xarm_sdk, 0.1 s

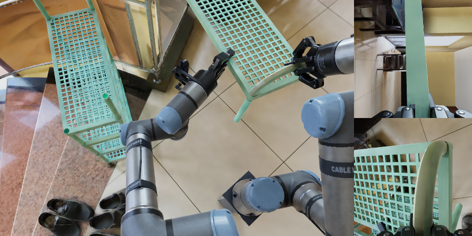R 240 -452 961, 49 -1 -87, -82 32 -47, 17. L 408 -398 883, 17 -99 -3, 0 -3 100, 18. Camera 158 38 1580, 26 -22 -94, -65 -76 0
right.set_servo_cartesian([240.1, -451.7, 960.6, -151.9, 8.7, -106.8])
right.set_gripper_position(164)
left.set_servo_cartesian([408.3, -397.8, 882.8, 91.8, -0.6, 9.5])
left.set_gripper_position(173)

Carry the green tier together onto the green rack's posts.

right.set_servo_cartesian([246.6, -437.5, 980.9, -151.6, 7.9, -106.6])
right.set_gripper_position(0)
left.set_servo_cartesian([415.3, -381.9, 903.5, 91.1, 0.0, 9.5])
left.set_gripper_position(0)
